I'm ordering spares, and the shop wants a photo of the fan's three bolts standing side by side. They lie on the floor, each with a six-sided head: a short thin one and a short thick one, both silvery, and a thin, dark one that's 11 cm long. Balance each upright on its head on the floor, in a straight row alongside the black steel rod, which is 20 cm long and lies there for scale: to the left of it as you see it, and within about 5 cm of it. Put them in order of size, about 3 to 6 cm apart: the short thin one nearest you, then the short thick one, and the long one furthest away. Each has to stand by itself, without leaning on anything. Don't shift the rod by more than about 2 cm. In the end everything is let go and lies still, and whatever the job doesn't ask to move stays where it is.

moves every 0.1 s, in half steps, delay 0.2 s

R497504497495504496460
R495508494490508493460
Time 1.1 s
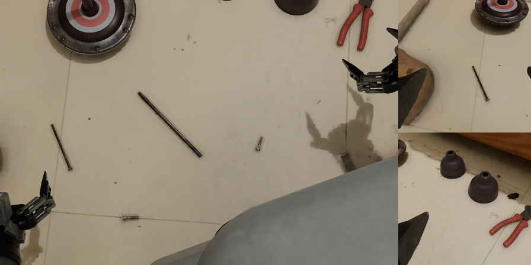C580 R575741336454557568582496558102e646651215 L419744275492558581599499511101e455659139

R482510490480514490460
R475516486475518486460
R461516484474518488462
R458520481474520490474
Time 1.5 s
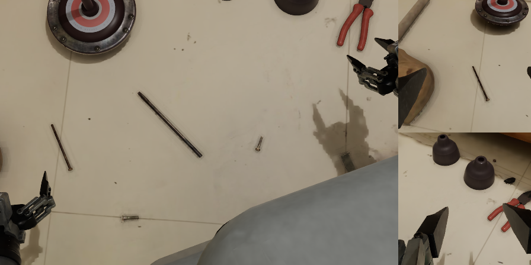C580 R575745333467570563587496550051e643655216 L419744275492558581599499511101e455659139

R456522481474520490489
R452524479473518492500e501548582
R451528481471518493500e535520640
R459532477470514489500
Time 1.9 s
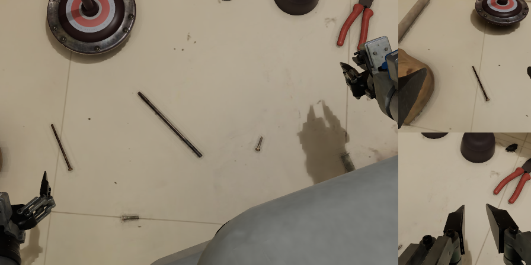C580 R568752328482584551594499535025e638667223 L419744275492558581599499511101e455659139

R455536476471516491500
R457536477471516491500e469548597
R458538479471518493500e456552583
R460538482471518493500
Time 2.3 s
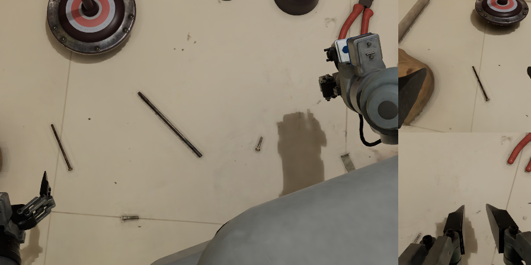C580 R561759321494595531597499523025e637674244 L419744275492558581599499511101e455659139

R458540479470520495500
R456540479470520497500e442544554
R461542478469520499500e456528562
R466542480469520499500
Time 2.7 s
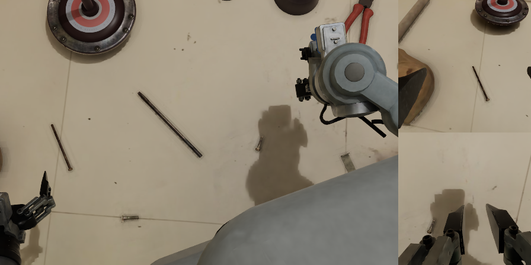C580 R553767315500600509600500509025e626685255 L419744275492558581599499511101e455659139

R465544477469520499500
R465544477468520501500e461514553
R468544476468522501500e473502561
R476544482471520500500
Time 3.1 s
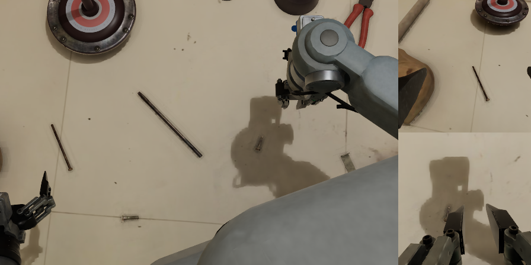C580 R544776309498599485600501494025e617690264 L419744275492558581599499511101e455659139

R475544480470520503500
R475538480472518504500e478500539
R488528490480514503500e495488546
R495524496485510502500
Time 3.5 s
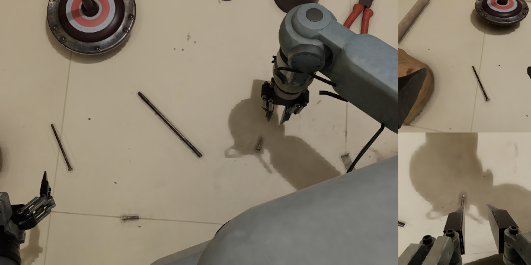C580 R538784304491593464598501479025e611691272 L419744275492558581599499511101e455659139

R496524493485510502500
R490520491487508502500e497490532
R489516495489508503500e503482539
R500514500491506502500
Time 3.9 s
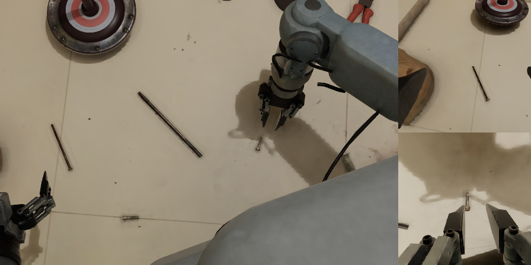C580 R536788302487589455596501473025e610690278 L419744275492558581599499511101e455659139

R502510499
R501510498496504501500e507484527
R495510496493504504500e504482535
R504514499491504502500
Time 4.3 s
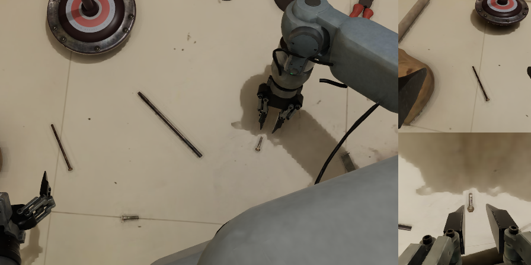C580 R535790301483586452595501469025e610688282 L419744275492558581599499511101e455659139

R504510499494504500500
R498504499
R496500501e502492513
R496500501e502492513
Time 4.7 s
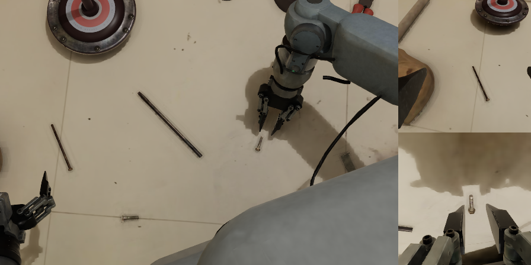C580 R536792301482584449594500467025e610686286 L419744275492558581599499511101e455659139

hold
hold
hold
hold
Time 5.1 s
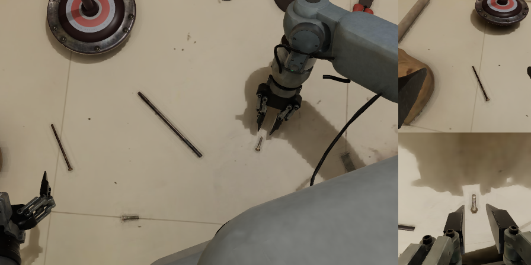C580 R536792301482584449594501467025e610686287 L419744275492558581599499511101e455659139

hold
hold
hold
hold
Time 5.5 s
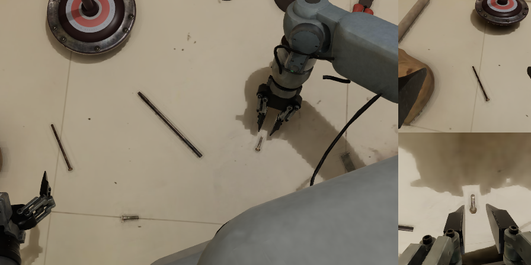C580 R536792300482584449595500467025e610686287 L419744275492558581599499511101e455659139

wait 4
R499504498
R497508495
R496512493
R493512488e495496511
R494512486500496500500e496494513
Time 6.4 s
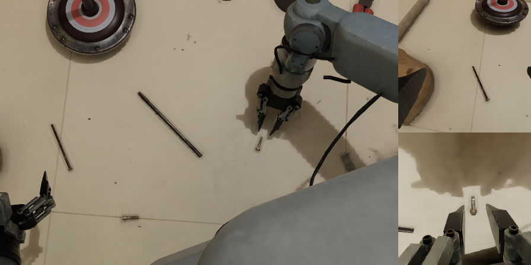C580 R536793301482584449594500467025e610686287 L419744275492558581599499511101e455659139

R499512489
R499508496
R496506493
R495506490
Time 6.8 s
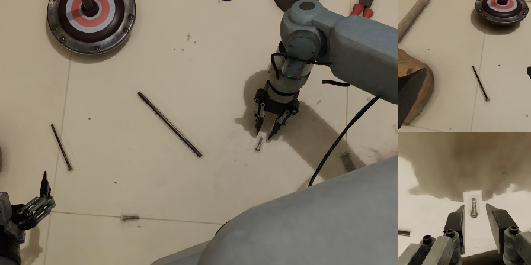C580 R535795299483584449595500468025e609685288 L419744275492558581599499511101e455659139

R495506488
R496506486e500496506
R497506489e500496508
R500504494
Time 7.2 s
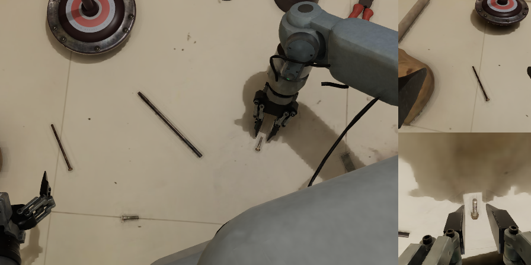C580 R534796297482584449595501468025e609685288 L419744275492558581599499511101e455659139

R499504496
R498506493
R498506491
R497506489
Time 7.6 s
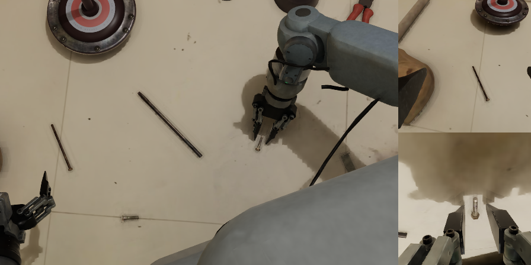C580 R534797297483585449595501468025e609685289 L419744275492558581599499511101e455659139

R496506486
R496506486
R496506486
R500500500
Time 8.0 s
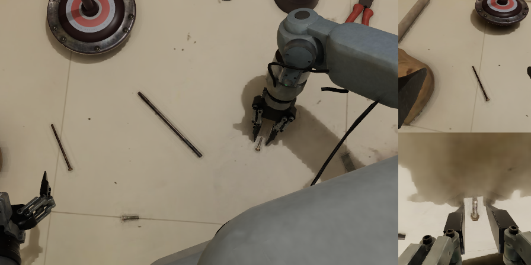C580 R534798296483585450595500468025e609685289 L419744275492558581599499511101e455659139

hold
hold
hold
R499502498500500500476
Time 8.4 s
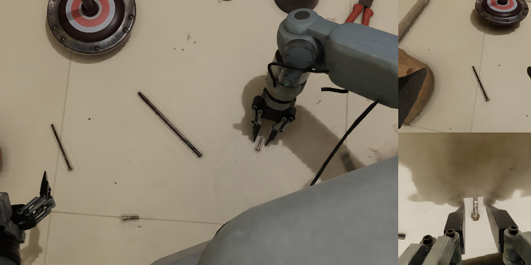C580 R534798296482584449595501468025e609685289 L419744275492558581599499511101e455659139

R499502498500500500476
R499502498500500500484
hold
hold
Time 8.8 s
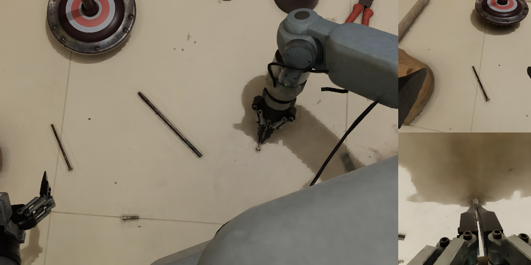C580 R534798296483584449595500468004e609685289 L419744275492558581599499511101e455659139

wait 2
R498488499504496499497
R496476499509492498497
R490466499516480496497
R485466500523472494497
R473466500526470497497
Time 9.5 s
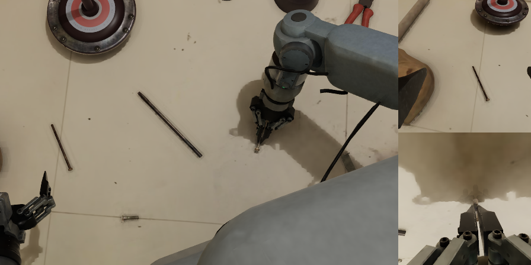C580 R534795296488588454597500474005e610685289 L419744275492558581599499511101e455659139

R470470502528472498497e496486526
R470476502528472498497e491486529
R468478503527468500497
R465480500525470501497
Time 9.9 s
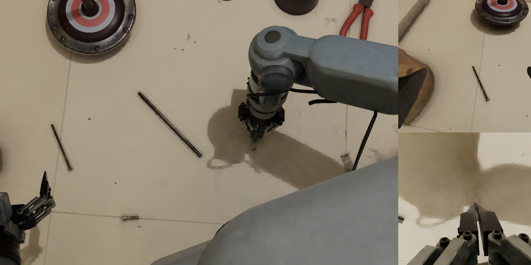C580 R529790296498596471600500494005e609683291 L419744275492558581599499511101e455659139

R461480497524470503497
R463482497526470504497
R463484497525470506497e484496518
R462486495525472507497e486494519
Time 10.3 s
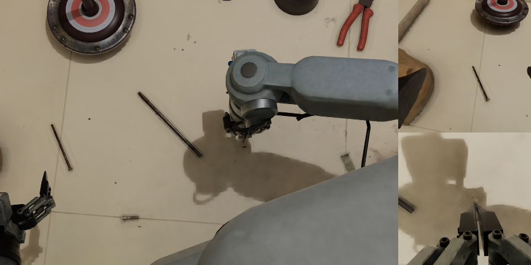C580 R521787297501600492598500518005e606683294 L419744275492558581599499511101e455659139

R462488501525470507497
R461490497524470509497
R461492497524470509497
R462492495522472511497
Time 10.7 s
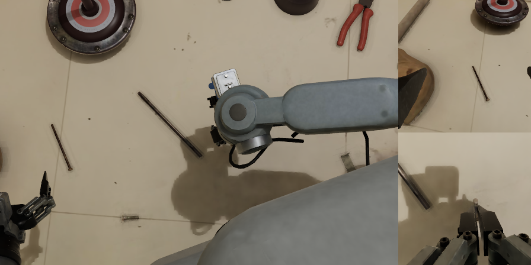C580 R515785298497600508594500535005e604683296 L419744275492558581599499511101e455659139

R460492494521472513497
R463494497521472513497
R464496495521470513497
R463498497521470515497
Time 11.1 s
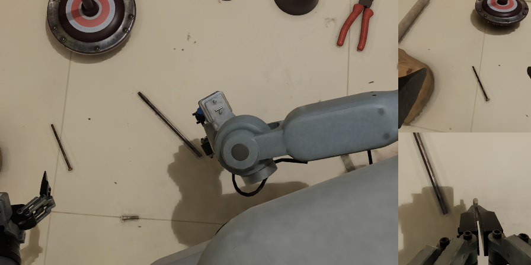C580 R506784298484596525583500555005e603683296 L419744275492558581599499511101e455659139

R465498498520472516497
R471500500520472516497
R475504501518472516497
R474506503518472518497
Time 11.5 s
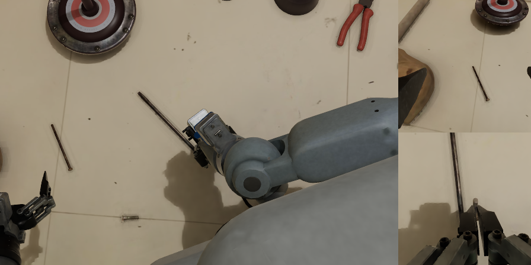C580 R498783297468589532572501570004e604683297 L419744275492558581599499511101e455659139

R475506505518474518497e515492500
R478510504516474517497e515492500
R479512500513474519497
R483516501513472520497
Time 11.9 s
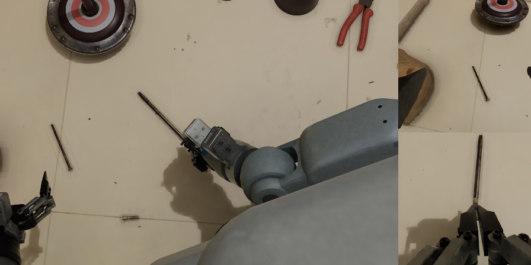C580 R490782297448578535556501583004e605681298 L419744275492558581599499511101e455659139

R483516507515472521497
R486518511513474520497
R489520509511474520497
R497516511507484511497
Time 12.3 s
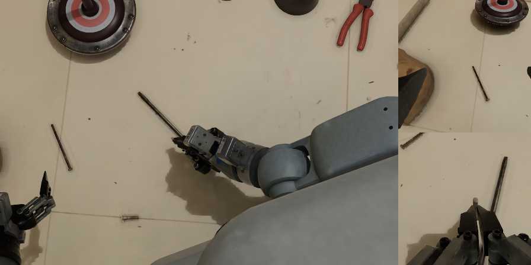C580 R485784296430565528538501592004e606680299 L419744275492558581599499511101e455659139

R499518510506488508497
R491510503504486514497
R496516505505486512497
R500516508504488507497
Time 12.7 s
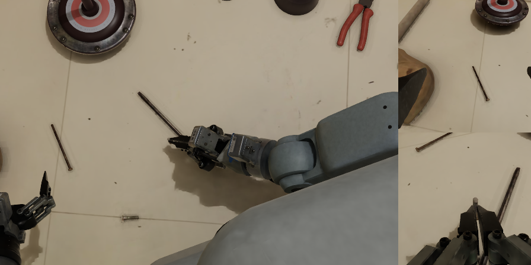C580 R483787296419555521526501597005e604680299 L419744275492558581599499511101e455659139

R499516504503488509497
R500516506503488509497e493512488
R504516507503492505497e497510489
R504510507
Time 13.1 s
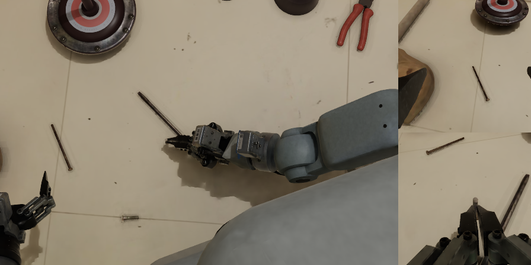C580 R482789296414550515517500599005e603681299 L419744275492558581599499511101e455659139

hold
hold
hold
hold
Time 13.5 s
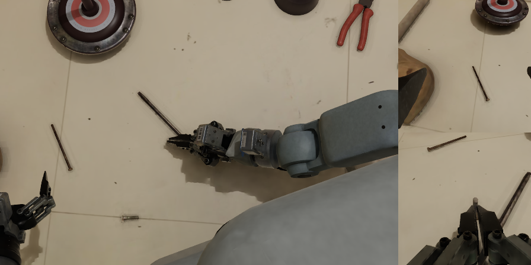C580 R482790297414549514516500599005e602682298 L419744275492558581599499511101e455659139

R499506502
R499512502
R502510501
R502508501
R501506502
R500506500
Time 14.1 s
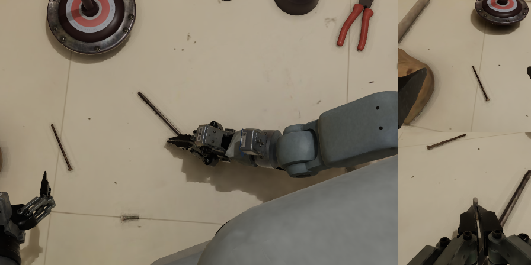C580 R482791297414549514516500599005e602683297 L419744275492558581599499511101e455659139

R500506500
R500506500
R501504502
R501504502e503506489
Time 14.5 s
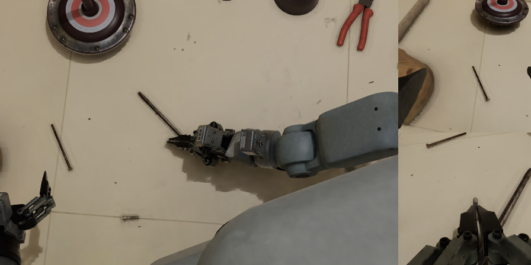C580 R482793297414549514516500599005e601684296 L419744275492558581599499511101e455659139

R500504500e504508487
R504506501
R506508502
R503508503
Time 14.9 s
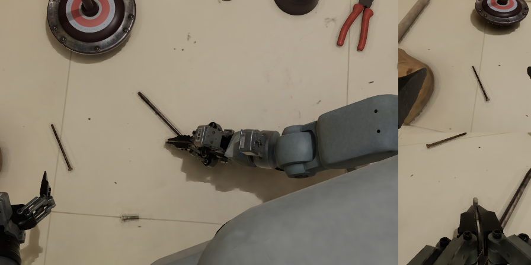C580 R482793297414549514516500599005e601685295 L419744275492558581599499511101e455659139

R504508501
R500500500
R500500500500500500497
hold
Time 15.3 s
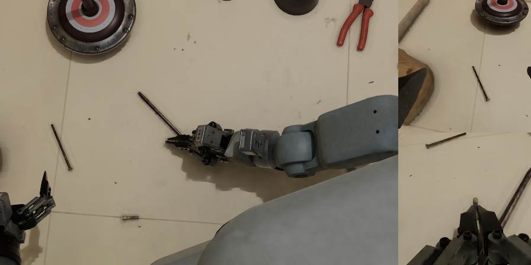C580 R481793297414548514516500599005e601685295 L419744275492558581599499511101e455659139

R503502503
R500502500500500500521
R500502500500500500521
R501500498500500500517
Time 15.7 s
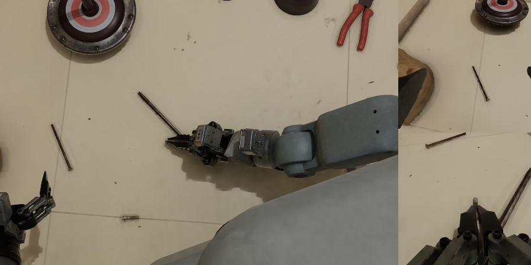C580 R481793297414548515516500599007e601685295 L419744275492558581599499511101e455659139

R501500498500500500505
hold
hold
hold
